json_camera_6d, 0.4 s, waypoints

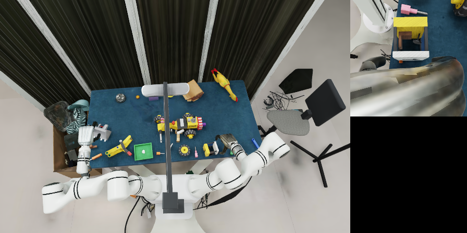R 285 190 1331, -48 49 73, -21 -87 45, 83, tips -9 70 141, -18 143 151, -18 82 83, -33 77 73, -53 77 67. L -452 79 1213, 31 -20 93, -17 -97 -15, 44, tips -3 86 143, 13 126 161, 19 77 104, 39 77 99, 54 76 80. Camera 1356, 0 -45 -89
{"right": {"position": [0.285, 0.190, 1.331], "rotation": [-0.852, -0.064, -0.519, -0.209, -0.868, 0.450], "gripper": 0.083, "thumb": [-0.009, 0.070, 0.141], "index": [-0.018, 0.143, 0.151], "middle": [-0.018, 0.082, 0.083], "ring": [-0.033, 0.077, 0.073], "little": [-0.053, 0.077, 0.067]}, "left": {"position": [-0.452, 0.079, 1.213], "rotation": [-0.935, 0.114, 0.335, -0.172, -0.974, -0.149], "gripper": 0.044, "thumb": [-0.003, 0.086, 0.143], "index": [0.013, 0.126, 0.161], "middle": [0.019, 0.077, 0.104], "ring": [0.039, 0.077, 0.099], "little": [0.054, 0.076, 0.080]}}

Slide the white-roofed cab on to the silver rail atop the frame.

{"right": {"position": [0.274, 0.200, 1.348], "rotation": [-0.851, -0.065, -0.521, -0.208, -0.869, 0.448], "gripper": 0.090, "thumb": [-0.009, 0.071, 0.141], "index": [-0.018, 0.143, 0.151], "middle": [-0.018, 0.082, 0.083], "ring": [-0.033, 0.077, 0.073], "little": [-0.053, 0.077, 0.067]}, "left": {"position": [-0.452, 0.079, 1.213], "rotation": [-0.935, 0.114, 0.335, -0.172, -0.974, -0.148], "gripper": 0.050, "thumb": [-0.004, 0.087, 0.143], "index": [0.013, 0.126, 0.161], "middle": [0.019, 0.077, 0.104], "ring": [0.039, 0.077, 0.099], "little": [0.054, 0.076, 0.080]}}
